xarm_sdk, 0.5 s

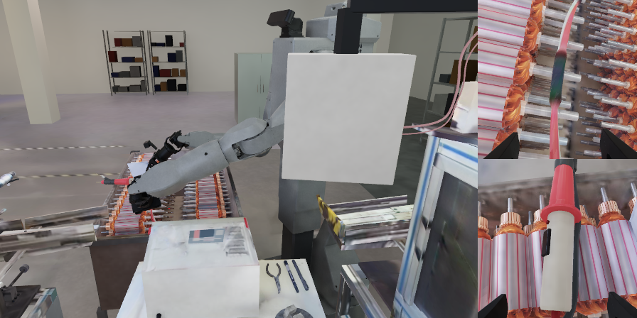R 687 -284 164, 69 -22 -69, -32 -95 -2, 67. L 718 55 139, -19 -74 -64, -98 8 19, 53. Camera 765 1237 747, -32 -88 -34, -94 34 0
right.set_servo_cartesian([686.9, -284.0, 164.2, -178.7, -46.2, -19.4])
right.set_gripper_position(633)
left.set_servo_cartesian([718.1, 55.4, 139.4, 163.3, -47.9, -82.4])
left.set_gripper_position(503)

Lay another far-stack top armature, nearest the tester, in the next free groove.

right.set_servo_cartesian([686.9, -283.8, 164.2, -178.6, -46.2, -19.3])
right.set_gripper_position(643)
left.set_servo_cartesian([748.6, 67.7, 133.3, 158.5, -42.5, -57.4])
left.set_gripper_position(498)
